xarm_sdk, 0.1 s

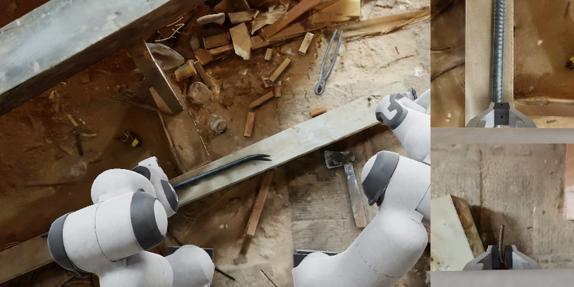R 527 -529 114, -5 1 -100, -99 -12 5, 6. L 277 337 108, 2 0 -100, 91 42 2, 0. Camera 152 14 1317, 24 11 -97, 5 -99 -10
right.set_servo_cartesian([527.0, -529.2, 113.6, 177.2, 0.7, -83.0])
right.set_gripper_position(69)
left.set_servo_cartesian([277.3, 337.2, 107.5, 178.8, 0.7, 114.8])
left.set_gripper_position(0)

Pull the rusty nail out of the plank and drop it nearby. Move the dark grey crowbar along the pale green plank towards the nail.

right.set_servo_cartesian([484.5, -543.8, 99.2, 178.5, 0.5, -82.9])
right.set_gripper_position(0)
left.set_servo_cartesian([265.2, 356.4, 98.4, 180.2, 0.2, 113.5])
